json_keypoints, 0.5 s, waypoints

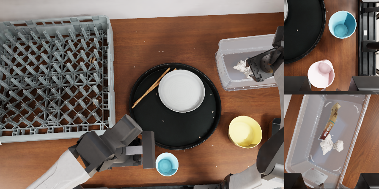R 402 -354 161, 41 -23 -88, -88 -37 -31, 29. L 128 95 158, 5 -32 -95, -100 0 -5, 20. Camera 37 17 902, 36 1 -93, -3 -100 -2
{"right": {"points": [352.9, -326.5, 266.9, 423.4, -345.4, 168.6, 380.3, -363.4, 153.4]}, "left": {"points": [122.2, 133.5, 271.1, 108.0, 94.9, 156.6, 148.2, 95.1, 158.6]}}

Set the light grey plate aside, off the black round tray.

{"right": {"points": [206.5, -214.5, 217.4, 288.0, -186.7, 130.3, 255.4, -213.1, 105.1]}, "left": {"points": [122.4, 133.5, 271.1, 108.1, 94.8, 156.7, 148.1, 95.0, 158.6]}}
